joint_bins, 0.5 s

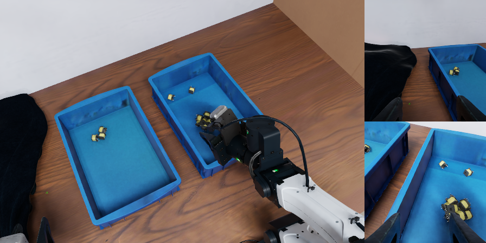R joints -6 56 15 15 -19 -12, 311 -234 148, 89 22 -41, 27 -96 5, 39. L joints 2 19 4 8 16 -2, 256 210 202, 96 -26 -11, -25 -97 5, 47. Camera -16 12 834, 47 -24 -85, -46 -89 0

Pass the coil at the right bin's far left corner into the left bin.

129 201 196 87 121 99 105 98 200 141 189 140 137 128
